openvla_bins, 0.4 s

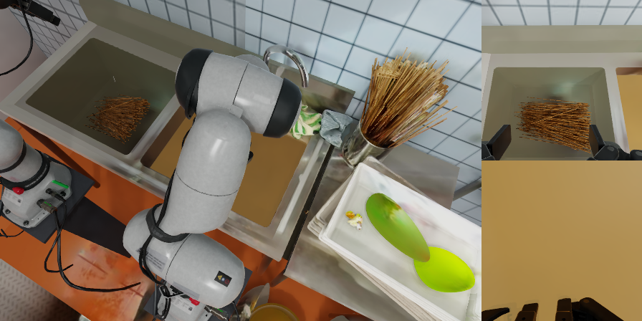R -82 63 1165, -14 62 77, -60 57 -57, 16. L -533 -392 817, 24 2 97, 88 42 -23, 90. Camera 1208, 0 -45 -90

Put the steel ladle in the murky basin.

127 134 140 128 128 128 0 128 128 128 128 128 128 255
